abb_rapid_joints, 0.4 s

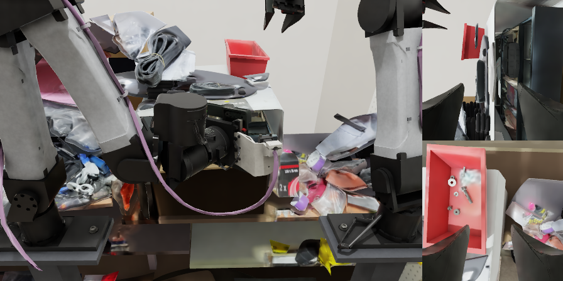R joints 16 112 124 -54 0 13, 484 -164 1445, 72 20 -67, 12 -98 -16, 49. L joints -90 95 25 64 -49 79, 154 -29 1313, 76 -64 -6, -12 -4 -99, 64. Camera -383 8 1584, 87 1 -50, 0 -100 -1
T_ROB_R: MoveAbsJ [15.9,112.3,124.1,-53.7,0.3,13.0], vmax, fine, tool0;
T_ROB_R: g_MoveTo 49.3;
T_ROB_L: MoveAbsJ [-89.5,94.8,25.3,63.9,-49.5,79.3], vmax, fine, tool0;
T_ROB_L: g_MoveTo 63.7;

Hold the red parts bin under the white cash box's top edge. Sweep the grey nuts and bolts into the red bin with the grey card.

T_ROB_R: MoveAbsJ [16.0,111.9,123.3,-53.5,0.7,13.3], vmax, fine, tool0;
T_ROB_R: g_MoveTo 50.4;
T_ROB_L: MoveAbsJ [-89.5,94.8,25.3,63.8,-49.5,79.3], vmax, fine, tool0;
T_ROB_L: g_MoveTo 63.9;
